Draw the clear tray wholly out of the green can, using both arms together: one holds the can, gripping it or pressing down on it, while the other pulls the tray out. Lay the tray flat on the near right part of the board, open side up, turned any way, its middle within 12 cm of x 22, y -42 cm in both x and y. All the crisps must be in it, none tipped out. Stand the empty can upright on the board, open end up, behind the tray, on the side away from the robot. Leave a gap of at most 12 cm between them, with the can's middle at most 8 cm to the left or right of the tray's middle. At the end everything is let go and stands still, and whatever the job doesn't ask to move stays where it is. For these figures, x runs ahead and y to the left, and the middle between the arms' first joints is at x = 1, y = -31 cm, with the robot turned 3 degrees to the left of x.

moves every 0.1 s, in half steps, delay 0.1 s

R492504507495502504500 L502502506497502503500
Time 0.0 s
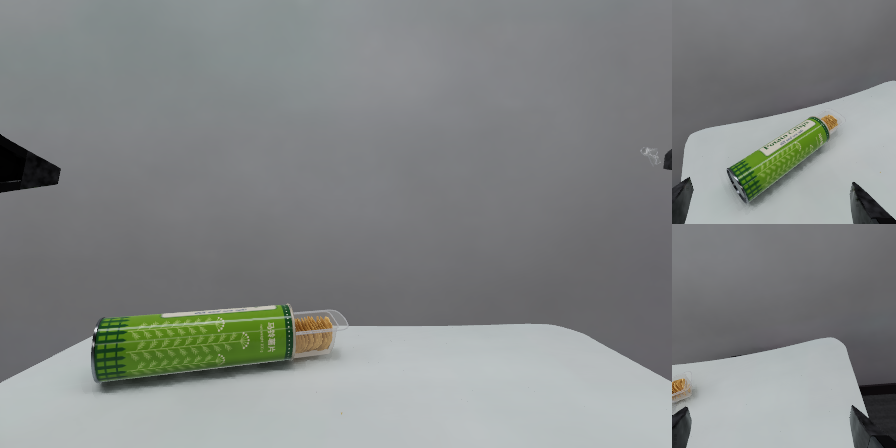C503 R568494319492515598597525504088 L445493315538519590592504460088

R485506511491504505500 L503506509494504506500
R470504525485510513500 L509502520489510512500
R461500536481516519500 L515498527487516517500
R456502544477520525500 L519500532483520520500
R454502547475522527500 L519502534482522523500
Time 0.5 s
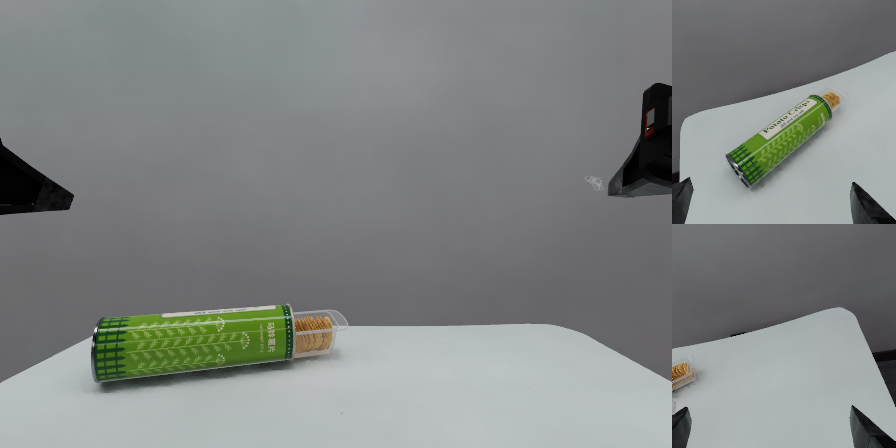C503 R559501325494534594595532494088 L446497320540537584589507454088

R450506546473522528500 L518504536483522525500
R445510545471520528500 L518506536483522525500
R447516545469520527500 L518510534480520523500
R447520543468520525500 L514514531477520525500
R445522539466520524500 L514514531477520525500
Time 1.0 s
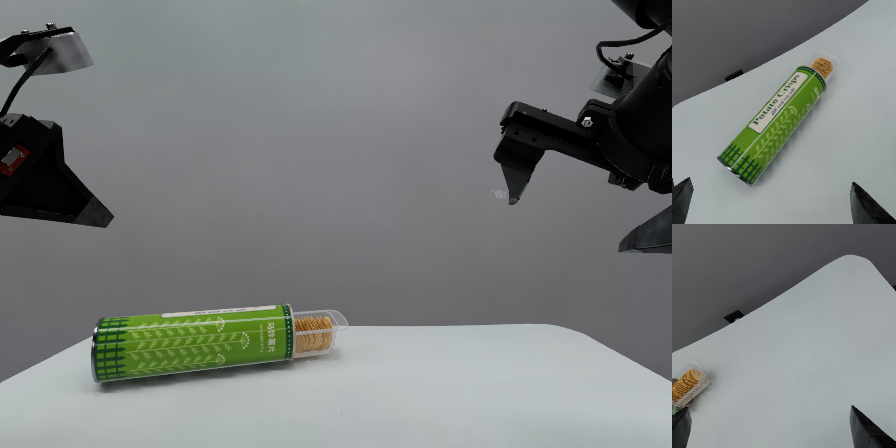C503 R548505334499555584586543473088 L449500328542557571580513442088

R445524539466520524500 L514516531477520525500
R445524537464518526500 L514518529477520525500
R442526536464516525500 L514518529475520525500
R442524534464516525500 L511518528475520525500
R444526533464516525500 L509518528475520527500
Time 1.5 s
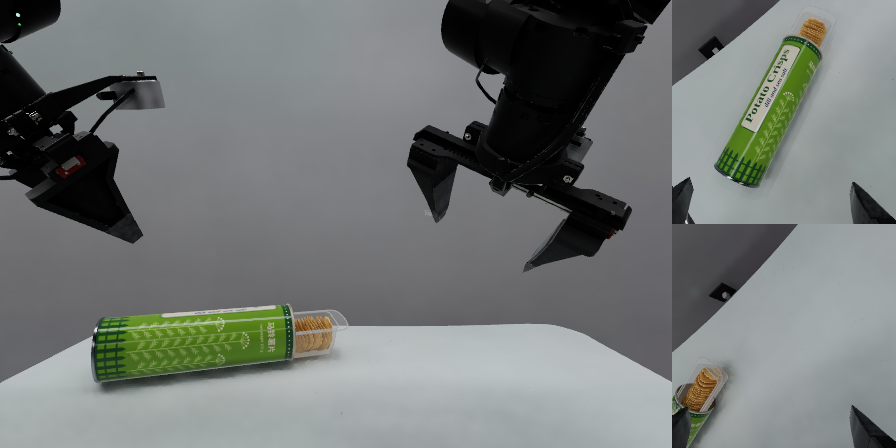C503 R534511345497575566572547449088 L452503337537577552569515429088

R444524533462518525500 L509520527475520527500
R444524533461518523500 L511520526475520525500
R444524533461516523500 L508520525473518526500
R445524531461516523500 L508518525473518526500
R444524529461516523500 L508518525473518526500
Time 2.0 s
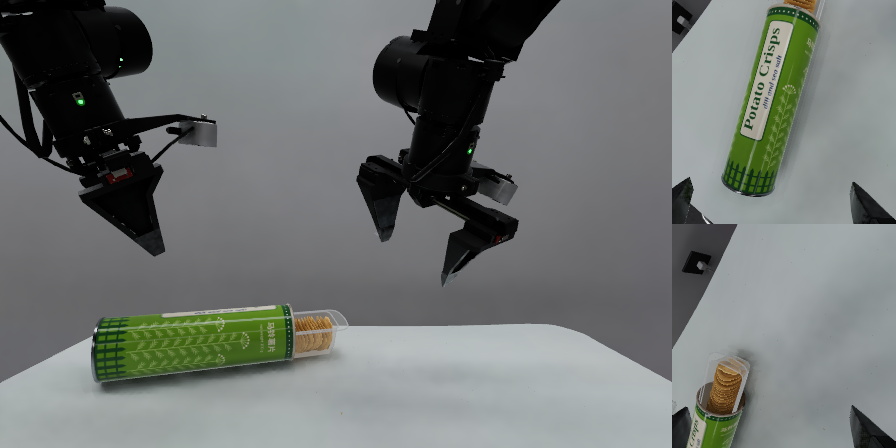C503 R518518356488591541554540426088 L455508347524593529554512417088

R444522529461516523500 L508518523473520526500
R446520528463516523500 L507516521473518526500
R452518522466514519500 L505514515476516523500
R465512514473510515500 L503510508480514517500
R472508509477508512500 L499508504484512514500
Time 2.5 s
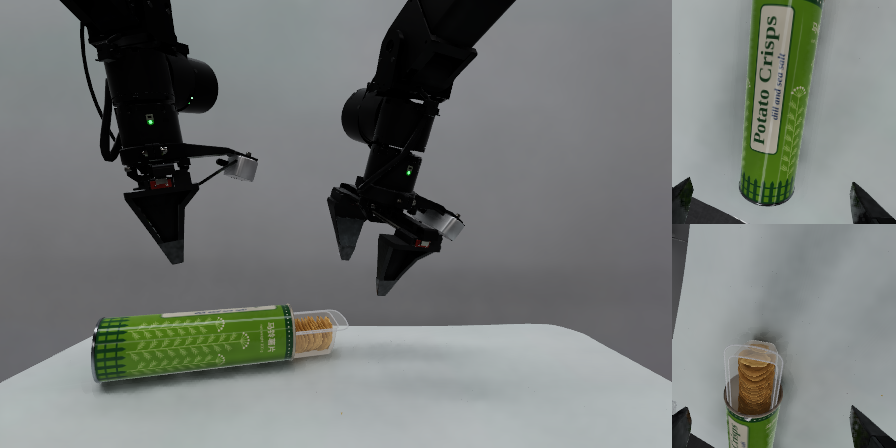C503 R507523363477595521540529413088 L457512354511599511543505410088

R475504508480508511500 L501506504485510513500
R479506507482508508500 L503506501487508511500
R484504503485506507500 L502504499488506508500
R487502500487504506500 L499502498490506508500
R491498499491502505500 L499500498492506507500
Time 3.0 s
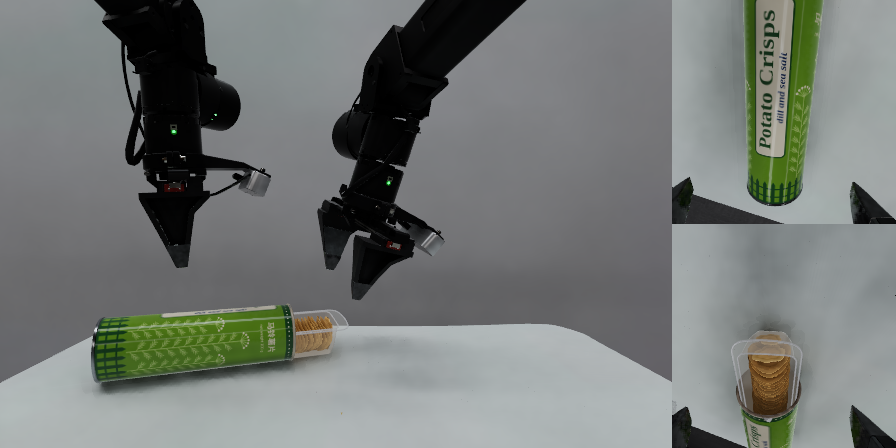C503 R501525367471595511533521408088 L458514357503600502538501407088

R489498499491502503500 L501500497491506505500
R488500502491504503500 L501500497493504504500
R487502500489504506500 L501502497491504505500
R491500497491502505500 L501500496493504504500
R496496495492502503500 L500500494495504504500
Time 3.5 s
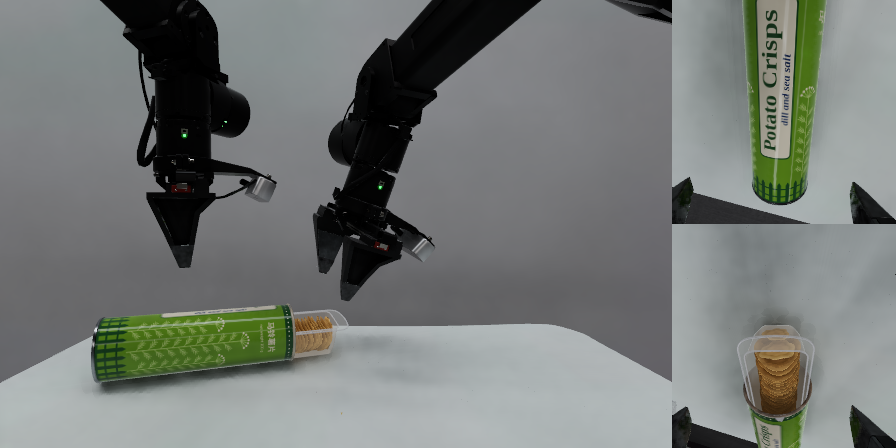C503 R498526368468595507530517406088 L458514358500600498535499406088

R500494494 L499498492
R500496494 L500498494
R500496494 L500498494
R500496494 L500498494
R501496496 L500498494
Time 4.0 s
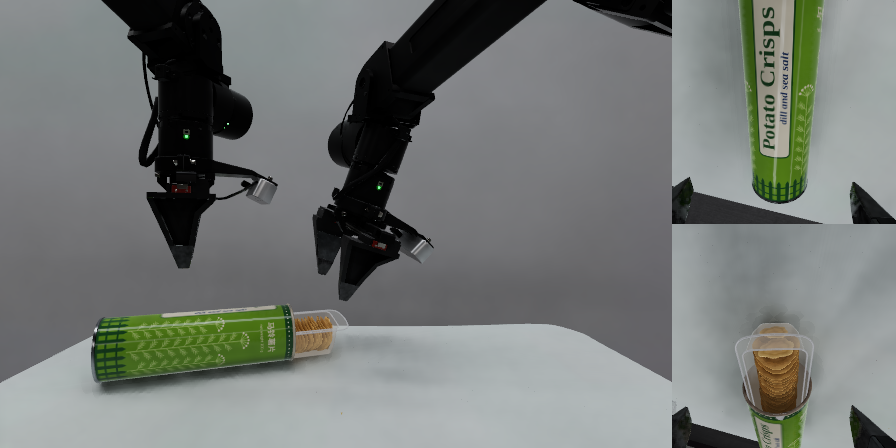C503 R498526368468595505529515406088 L458514358498600497534498406088

R499496498
R500496500
R500496500
hold
hold
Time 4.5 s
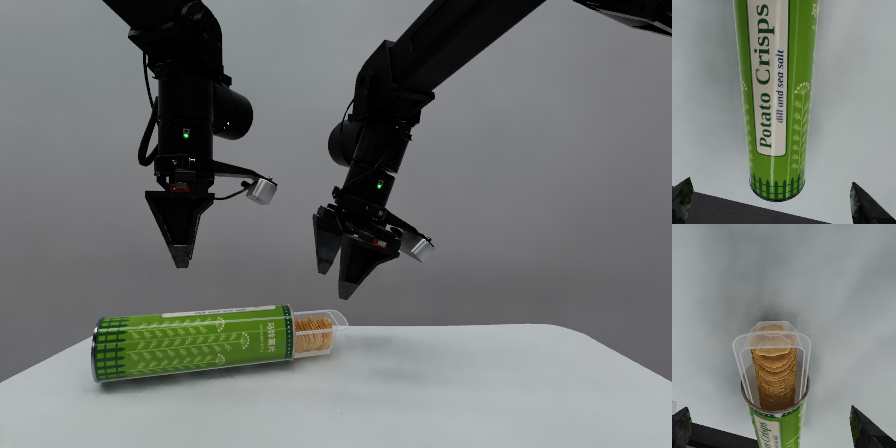C503 R498526368468595505529515405088 L458514357498600496534497406088

R498504501 L500512500
R498510501 L500522500
R495522504 L501548502
R493534504502502499500 L501568504500502500500
R487546504502502499493 L502576506
R484546503500502500493 L502568506
